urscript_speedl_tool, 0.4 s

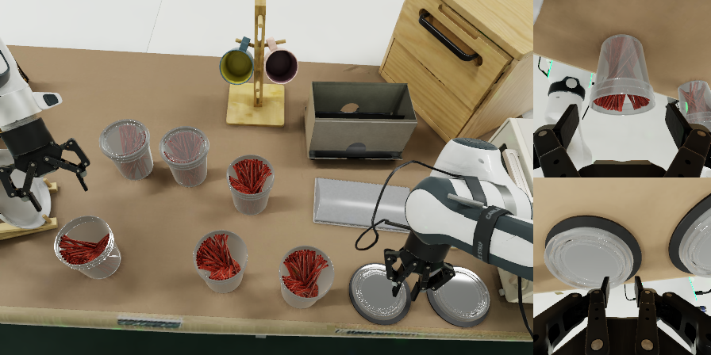R 313 810 231, -12 88 -46, 97 1 -24, 35. L -374 704 375, 33 76 -55, 86 0 51, 88. Camera 857, 3 85 53, 100 -4 0

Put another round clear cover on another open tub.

speedl(in_tool([0.001, 0.001, -0.001, 0.00, 0.00, 0.00]), a=5) # right
rq_move(154) # right
speedl(in_tool([0.002, 0.000, 0.000, 0.00, -0.01, 0.01]), a=5) # left
rq_move(0) # left
